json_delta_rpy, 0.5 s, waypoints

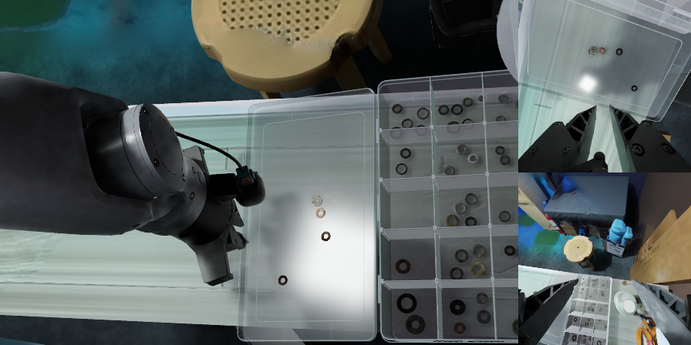R 454 -191 297, 54 11 -83, 15 -99 -4, 82. L 322 109 42, 1 -9 -100, -94 -34 2, 19. Camera 152 -187 866, 27 31 -91, 9 -95 -29

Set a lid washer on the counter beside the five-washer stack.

{"left": {"position": {"x": -43.6, "y": -46.1, "z": -11.1}, "rotation": {"roll": -4.2, "pitch": 1.7, "yaw": 10.3}, "grip": 0.24}}
